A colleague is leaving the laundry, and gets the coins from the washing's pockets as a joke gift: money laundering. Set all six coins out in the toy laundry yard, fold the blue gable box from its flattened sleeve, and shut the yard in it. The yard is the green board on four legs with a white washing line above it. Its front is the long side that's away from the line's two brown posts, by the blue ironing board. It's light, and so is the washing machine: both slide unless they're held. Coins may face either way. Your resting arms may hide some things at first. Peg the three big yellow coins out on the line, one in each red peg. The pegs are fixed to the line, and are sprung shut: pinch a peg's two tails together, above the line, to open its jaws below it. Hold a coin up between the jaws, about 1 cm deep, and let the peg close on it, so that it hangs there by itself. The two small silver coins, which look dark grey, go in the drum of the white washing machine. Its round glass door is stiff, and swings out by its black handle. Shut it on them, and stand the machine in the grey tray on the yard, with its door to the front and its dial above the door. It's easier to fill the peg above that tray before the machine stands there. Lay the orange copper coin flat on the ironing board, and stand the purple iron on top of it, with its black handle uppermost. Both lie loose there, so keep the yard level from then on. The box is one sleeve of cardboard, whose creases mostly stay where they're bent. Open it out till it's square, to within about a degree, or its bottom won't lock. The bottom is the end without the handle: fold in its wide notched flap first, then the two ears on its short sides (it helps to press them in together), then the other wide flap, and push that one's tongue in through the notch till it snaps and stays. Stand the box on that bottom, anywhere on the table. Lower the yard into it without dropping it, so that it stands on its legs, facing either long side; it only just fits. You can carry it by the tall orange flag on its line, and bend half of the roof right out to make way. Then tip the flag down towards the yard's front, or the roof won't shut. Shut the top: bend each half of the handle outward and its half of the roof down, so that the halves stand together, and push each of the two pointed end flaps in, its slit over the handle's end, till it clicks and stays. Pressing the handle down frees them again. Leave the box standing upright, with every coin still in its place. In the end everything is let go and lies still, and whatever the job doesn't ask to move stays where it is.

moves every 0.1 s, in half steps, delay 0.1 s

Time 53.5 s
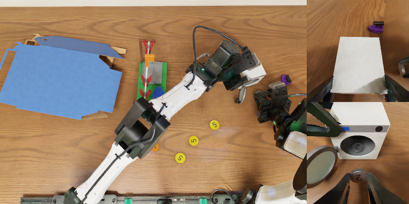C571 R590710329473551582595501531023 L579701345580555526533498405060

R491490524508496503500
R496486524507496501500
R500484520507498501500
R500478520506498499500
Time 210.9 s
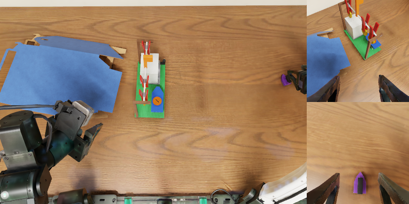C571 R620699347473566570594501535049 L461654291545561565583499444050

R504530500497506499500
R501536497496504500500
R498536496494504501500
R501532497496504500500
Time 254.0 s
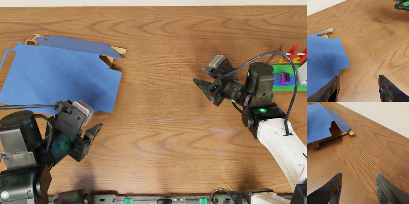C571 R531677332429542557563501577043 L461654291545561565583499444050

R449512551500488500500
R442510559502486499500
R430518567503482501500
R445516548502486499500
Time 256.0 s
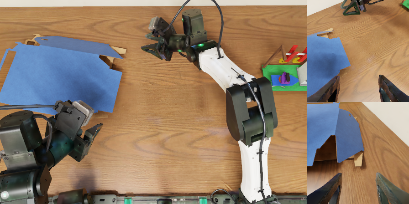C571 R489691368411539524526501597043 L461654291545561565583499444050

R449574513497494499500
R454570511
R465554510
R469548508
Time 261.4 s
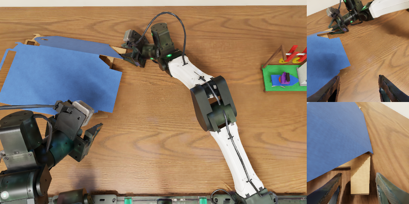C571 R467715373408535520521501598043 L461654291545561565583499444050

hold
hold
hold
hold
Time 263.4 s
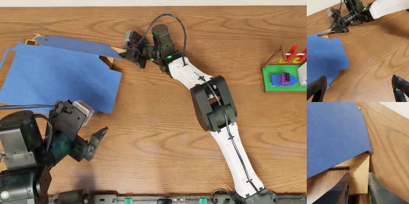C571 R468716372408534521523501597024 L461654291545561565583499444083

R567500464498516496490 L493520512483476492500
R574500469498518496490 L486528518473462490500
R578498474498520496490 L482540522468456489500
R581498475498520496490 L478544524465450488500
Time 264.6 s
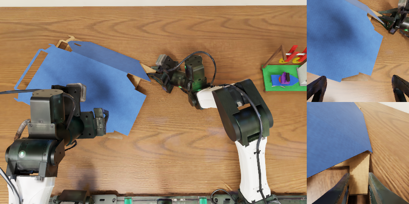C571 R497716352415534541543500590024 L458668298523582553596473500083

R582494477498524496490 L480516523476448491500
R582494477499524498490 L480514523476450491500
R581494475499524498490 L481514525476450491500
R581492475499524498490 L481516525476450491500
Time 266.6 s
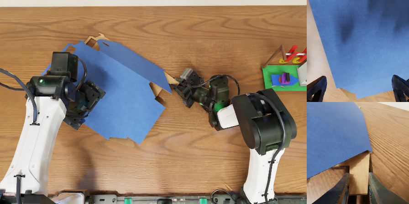C571 R517716342424535554558500581024 L452685307513598515559480578083

R518492505500508500490 L491492509501492502500
R518492505499508498490 L491494509501494502500
R518492505500508500490 L493494508
R518492505500508500490 L493494508
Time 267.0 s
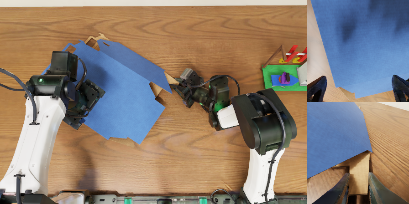C571 R517716342424535554558500581024 L452685307513598515558480579083

R518492505499508498490 L491494509
R518492505500508500490 L491494509
R518492505500508500490 L493494508
R518492505500508500490 L493494508
R518492505500508500490 L491494509
R518492505500508500490 L491494509
R518492505500508500490 L493494508
R518492505499508498490 L493494508
R516492506499506498490 L491494509
R512492507 L491494509
R509492505 L493494508
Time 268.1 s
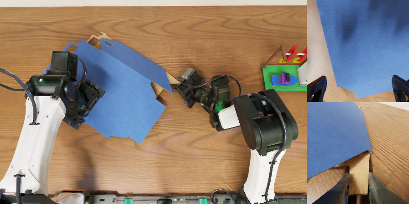C571 R518716342425535556560500580024 L452685307513598515558480579083

R507492506 L493494508
R506492504 L493494508
R507492506 L491494509
R506492504 L491494509
R506492504 L492496506
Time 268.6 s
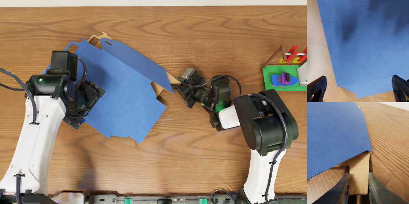C571 R518716342425535556560501580024 L452684308513598516558480579083

R506492504 L493498503
R506492504 L493498503
R506492504 L495498503
R504492505 L495498503
R501494502 L495498503
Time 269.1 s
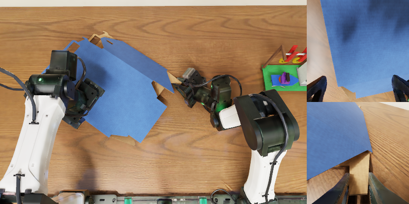C571 R519716342426536557561501579024 L452684308513598516557480579083

R498494501 L495498503
R497494499
R497494499
R497494499
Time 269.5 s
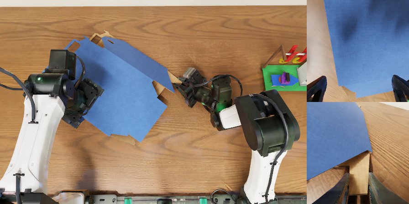C571 R519716343426536557561501579024 L451684308513598516557480580083

R498494501
R496494500 L497524499
R497494499 L495546498
R498494501 L494570492
R498494501 L493586477492502502500
R498494501 L497578479492504502500
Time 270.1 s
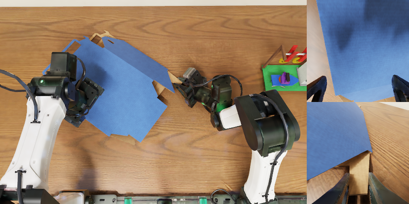C571 R519716343426536557561501579024 L451689311513597519556477580083

R496494502 L500570480492504502500
R496494502 L504556489492504502500
R496494502 L507546492492504502500
R496494502 L513528500494504501500
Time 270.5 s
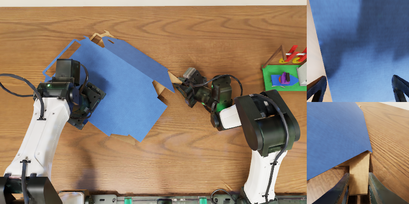C571 R519716343426536557561500579024 L451697311513598518556478580083

R496494502 L520512504494504501500
R496494500 L524498513
R496496500 L530482521
R496496500 L529476524
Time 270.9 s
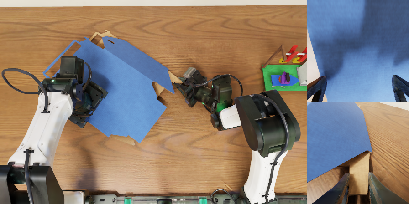C571 R520716343427536558562500579024 L452698312511598515556481580083

R496496500 L529476524
R496496500 L529478524
R496496500 L529480524
R496496500 L530482526
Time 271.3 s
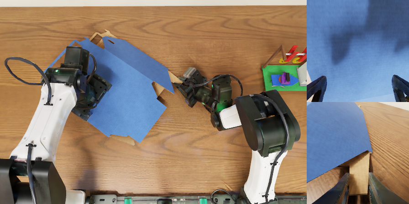C571 R520716343427536558562500579024 L455694317512598515557481580083

R496496500 L531486527
R496496500 L528490527
R496496500 L525492521
R496496500 L521494517
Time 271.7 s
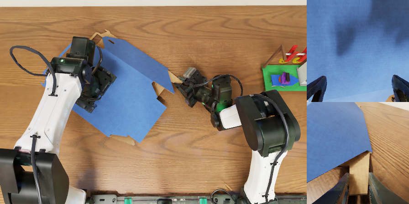C571 R520716343427536558562500579024 L459691322513598515557480580083

R496496500 L516496510
R497496499 L515498508
R497496499 L515500508
R497496499 L519500511
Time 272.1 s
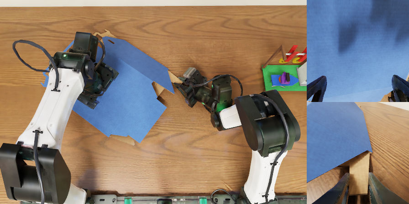C571 R520716343427536558562500579024 L460690324513598515556480580083

R497496499 L519500511
R497496499 L518500509
R497496499 L513500505
R497496499 L509502500
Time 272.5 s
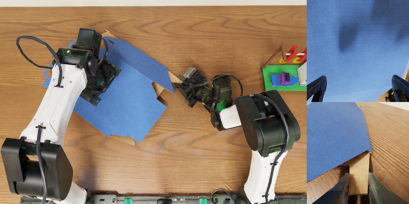C571 R520716343427536558562500579024 L462690326513598515556480580083

R497498499 L508502498
L508502498
L508502498
L508502498
L508502498
L508504498
L506502499
L505502497
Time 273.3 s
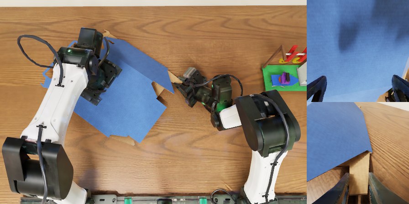C571 R519715343426536557561500579024 L462690326512598515556480580083

L505502497
L505502497
L505502497
L505502497
L504502498
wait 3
R501502502 L484504475507500497500
R501504502 L468504451514500491500
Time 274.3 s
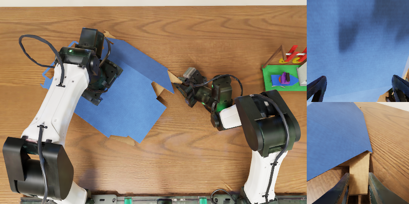C571 R519715343426536557561500579024 L463690326512598516557480580083

R500506500 L461502432515502489500
R500508500 L453492429517502485500
R500508500 L457494428518506482500
R502510499 L465500430516508483500
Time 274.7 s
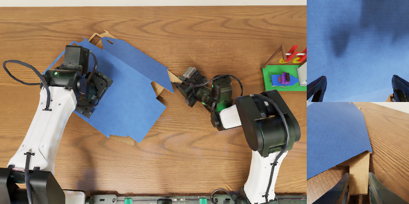C571 R519715343426535557561500579024 L456690317515596524554472580083

R502510499 L473516438522510481500
R502510499 L477530442526512476500
R502510499 L490528451517512481500
R500510500 L511534477514512482500
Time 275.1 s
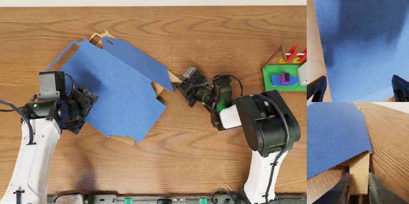C571 R519715343426535557561500579024 L448693308522591535550459576083

R502510499 L525536501516512486500
R502510499 L521540497509508487500
R502510499 L521538492504506489500
R499510498 L523534498501506488500
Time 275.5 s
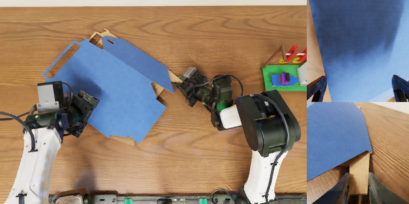C571 R520715343427535558562498579024 L449698309525587542551451571083

R498510496 L523534498498506487500
R496510495 L522528494497506488500
R496510495 L523522492498504490500
R496510495 L522520494498504492500
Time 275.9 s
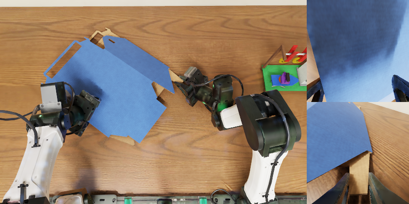C571 R520715344427535559562498578024 L450701311527586542550449570083

R496510495 L522522496498502492500
R496510495 L521524497498502492500
R496510495 L520522495498502492500
R496510495 L516518492497502493500
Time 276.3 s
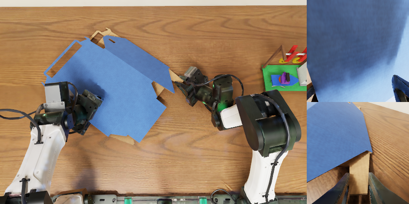C571 R520715344427535559562499578024 L451703313528586543550449570084

R496508495 L515512489497502493500
R496506495 L512510488497502495500
R498504496 L512508488499504494500
R496504497 L512508488499504494500
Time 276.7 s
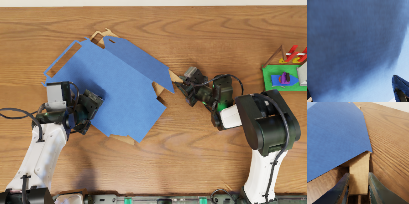C571 R520715344427535558562500578024 L452704313528586542550449570084

R496504497 L512508488499504494500
R498504496 L512508488499504494500
R498504496 L512508488499504494500
R498504496 L509506491
R499504498 L506502495
R499504498
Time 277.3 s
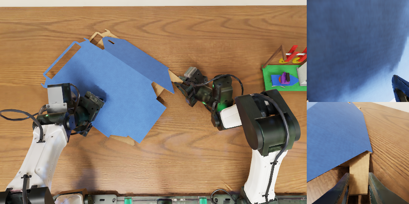C571 R520715343426535558562500579024 L453705312531586541549449570084

R499504498
R499504498
R499504498
R500504500
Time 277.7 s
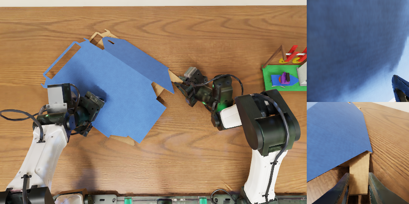C571 R520715343426535558562500579024 L453705311531586541549448570084

R502504499
R502504499
R502504499
R502504499
R502504499
R502504499
R502504499
R502504499
R502504499
hold
L503506505
L507514510
L513512514
L517508516
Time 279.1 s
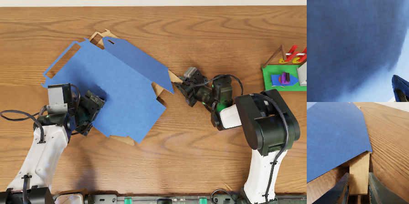C571 R520715343427535558562500578024 L453705312531585543550447568084

L516496519
L513482527
L510470535500494500500
L513462541503494501500
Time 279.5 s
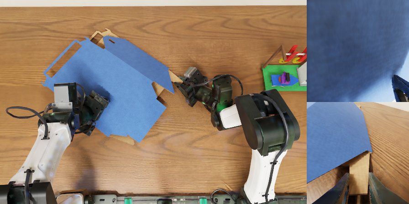C571 R520716343427535558562500578024 L456707312531586540551449569084

L516458543502494499500
L517458545
L517458545502496499500
L519460544500496500500
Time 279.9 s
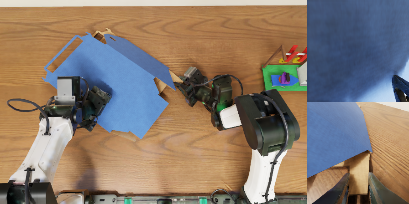C571 R520716344427536558563500578024 L458703315530587539552451570084

L517460545498494501500
L516462543496494502500
L515464541494494505500
L512468539491494509500
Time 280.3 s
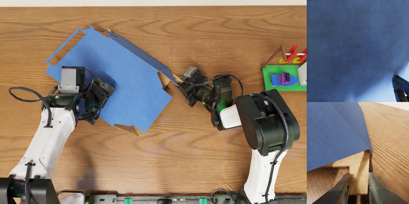C571 R520716343427536558563501578024 L461698319529588537553453571085

L512470539488494512500
L511474537484492514500
R500500500507498497490 L506486532490492511500
R499500498507498497490 L503498525494492507500
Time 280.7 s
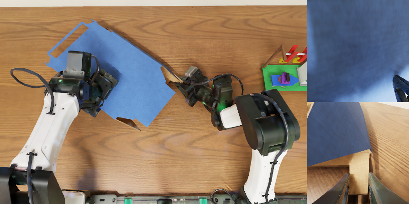C571 R520716344427535558563504577024 L463693323525592531556460573086

R496500497505496496490 L500504518495490504500
R494502496505496496490 L501504515495490503500
R494500496505496497490 L501504515495490503500
R494500496505496497490 L501504515495490503500
